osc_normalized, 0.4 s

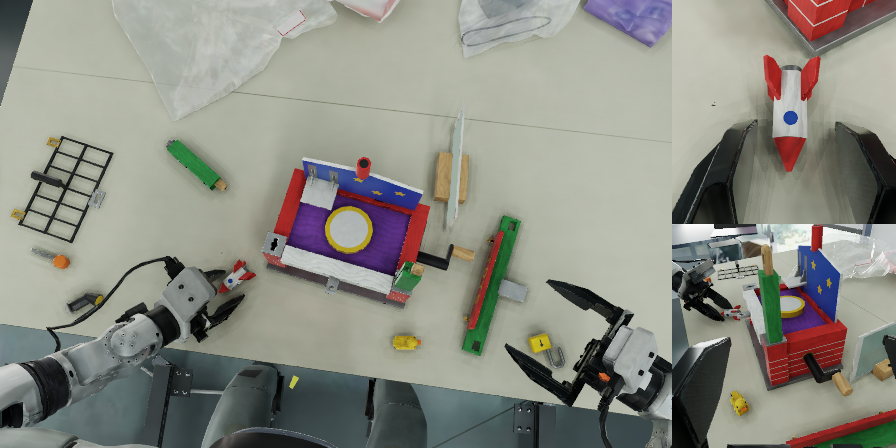R 233 -220 193, 43 89 -13, 90 -44 -1, 82. L 227 153 12, 62 -52 -59, -63 -77 2, 40. Camera 141 -16 837, 24 4 -97, 17 -98 0

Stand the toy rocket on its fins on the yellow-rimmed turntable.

[0.000, 0.000, 0.000, 0.000, 0.000, 0.000, -1.00, 0.005, -0.007, -0.001, 0.000, 0.000, 0.000, 0.14]
